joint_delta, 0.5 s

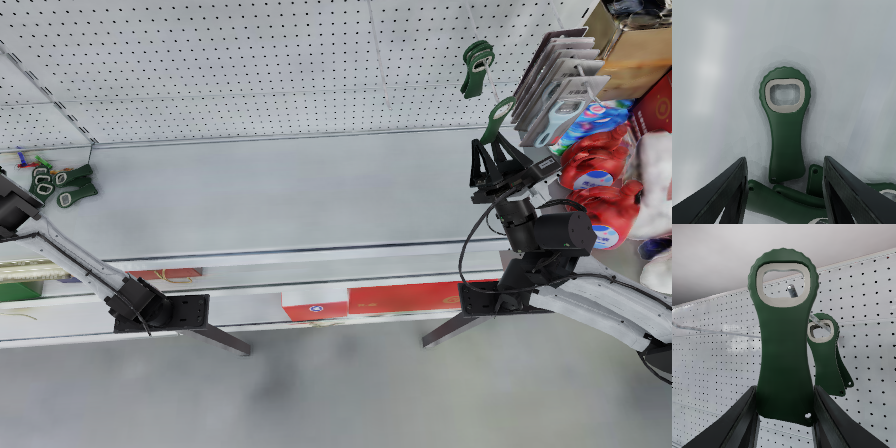R joints 54 21 17 35 24 -13, 183 -265 371, 79 39 47, 45 -89 -1, 36. L joints 51 138 121 -65 -12 -54, 284 814 47, -8 24 -97, 96 28 -1, 52. Camera -187 -3 928, 39 -1 -92, -4 -100 -1

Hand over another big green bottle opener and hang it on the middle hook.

R480527513503508497464 L506524479546500501501
